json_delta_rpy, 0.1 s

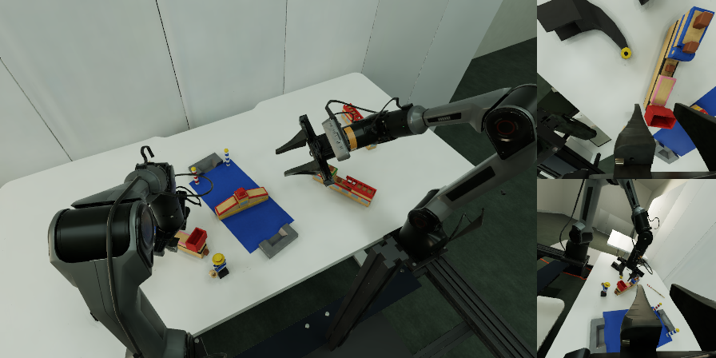R 215 -50 288, 19 97 -17, 90 -10 42, 45. L 268 219 105, 1 4 -100, 79 -61 -1, 54. Camera -179 207 804, 55 -30 -78, -48 -88 0

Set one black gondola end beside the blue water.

{"right": {"grip": 0.46}, "left": {"position": {"x": 5.0, "y": 25.4, "z": -1.4}, "rotation": {"roll": 1.0, "pitch": 0.3, "yaw": 9.0}, "grip": 0.53}}
